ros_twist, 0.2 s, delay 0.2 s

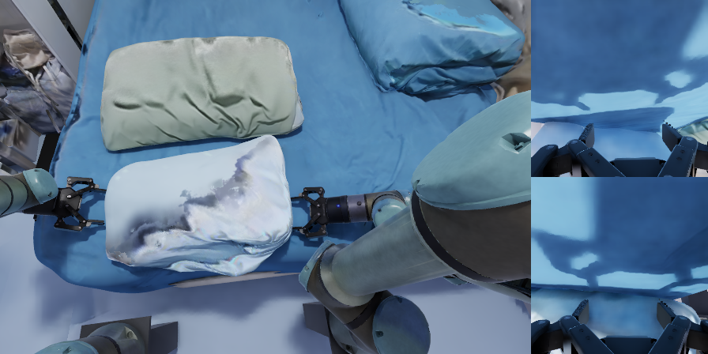R 305 -176 28, 15 86 -48, -99 14 -6, 86. L 377 357 36, -3 -86 -52, 100 -6 5, 87. Camera 84 -18 759, 43 -12 -89, -12 -99 7

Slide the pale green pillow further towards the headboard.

right_twist: {linear: {x: 0.002, y: -0.011, z: 0.005}, angular: {x: 0.00, y: 0.00, z: 0.00}}
right_gripper: {position: 0.086}
left_twist: {linear: {x: 0.006, y: 0.011, z: 0.003}, angular: {x: 0.00, y: 0.00, z: 0.00}}
left_gripper: {position: 0.086}
